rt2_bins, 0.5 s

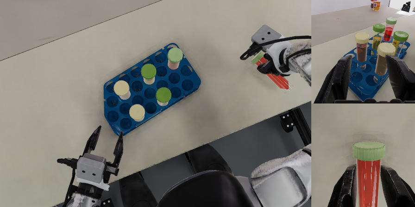R 222 -326 39, 21 9 -97, 33 -94 -1, 28. L 220 91 151, 74 -65 -19, -66 -75 0, 43. Camera 136 23 847, 14 -7 -99, -43 -90 0

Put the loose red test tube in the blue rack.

0 139 167 151 147 96 154 210 128 128 128 128 127 127 118
